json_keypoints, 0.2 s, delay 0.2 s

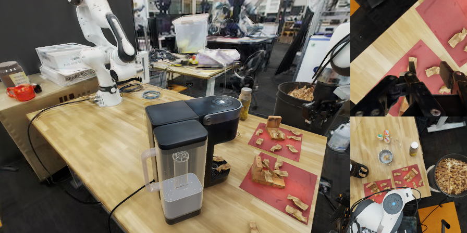R 382 -149 173, -3 3 -100, 49 87 1, 40. Camera 264 598 542, 69 -52 -50, -61 -79 -2
{"arm": {"points": [386.0, -152.4, 293.2, 367.8, -175.1, 173.0, 397.0, -122.6, 173.6]}}

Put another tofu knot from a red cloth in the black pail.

{"arm": {"points": [347.2, -22.9, 256.2, 339.7, -52.1, 136.2, 354.0, 6.5, 136.3]}}
